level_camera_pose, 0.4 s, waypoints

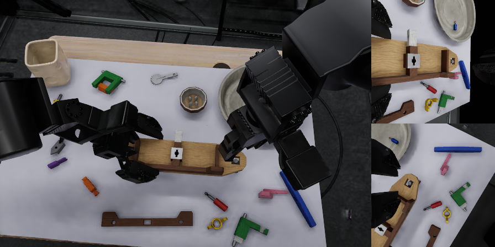R 115 581 203, -1 100 0, -90 -1 -44, 27. L -56 668 218, 70 72 -6, -8 -1 -100, 76. Camera 759, 0 91 41, 100 0 0
R529645301499600500410499456027 L486667304570572494492499400076

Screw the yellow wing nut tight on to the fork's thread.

L486667304570571494491500400035
